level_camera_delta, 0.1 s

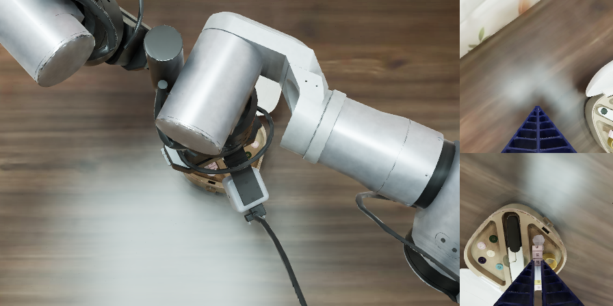R -21 796 233, -1 100 -2, -88 -1 -47, 9. L -107 736 379, 29 87 40, 81 0 -59, 0. Camera 866, 1 96 28, 100 -1 0

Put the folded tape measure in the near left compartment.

R501500502501500499491
